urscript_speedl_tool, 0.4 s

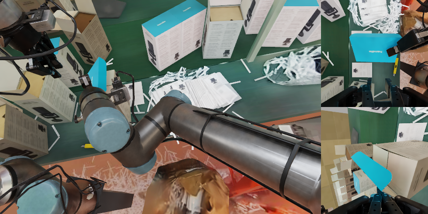R -276 457 316, -51 53 68, 13 82 -55, 0. L -351 388 345, 1 100 1, 15 1 -99, 32. Camera 749, -8 88 46, 100 9 0

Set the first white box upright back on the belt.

speedl(in_tool([0.116, 0.009, 0.017, -0.30, 0.06, 0.15]), a=5) # right
rq_move(211) # right
speedl(in_tool([-0.016, 0.014, 0.131, 0.67, 0.46, 0.09]), a=5) # left
rq_move(178) # left
